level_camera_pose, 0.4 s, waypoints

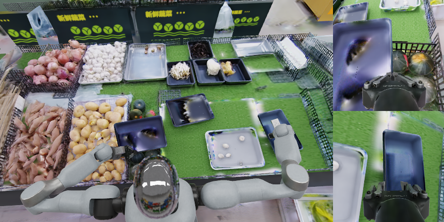R 743 1269 595, 33 87 36, 90 -40 15, 43. L -210 1283 478, 54 78 31, 18 24 -95, 3. Camera 1363, -1 85 53, 100 1 0
R686817399533587536590460515043 L447821369554578531518524405003

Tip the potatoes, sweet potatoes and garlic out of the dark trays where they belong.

R686817399533587536590460515044 L447826370554578531519525405000
